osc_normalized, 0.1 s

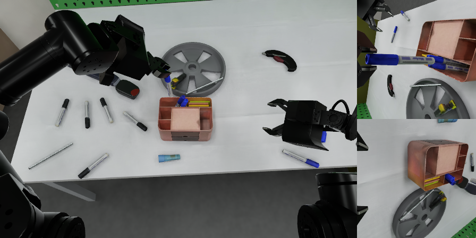R 352 -272 159, 45 61 -65, 89 -26 37, 74. L 459 50 286, 8 -73 -68, 98 18 -7, 18. Camera -1 -1 857, 46 2 -89, -3 -100 -4

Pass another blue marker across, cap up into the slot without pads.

[0.011, -0.114, -0.021, -0.127, -0.017, 0.120, -0.39, 0.006, 0.025, -0.031, 0.013, -0.017, 0.006, 1.00]
